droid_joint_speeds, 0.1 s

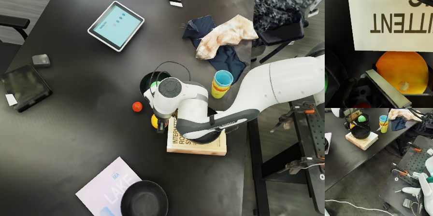R joints 9 70 -13 -60 8 135 -1, 786 -7 26, 11 -9 -99, 1 100 -9, 69. Camera 749 396 976, 3 -44 -90, -100 -7 0

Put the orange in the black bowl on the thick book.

[0.07, -0.57, -0.02, -0.53, -0.03, -0.04, -0.04, 0.68]
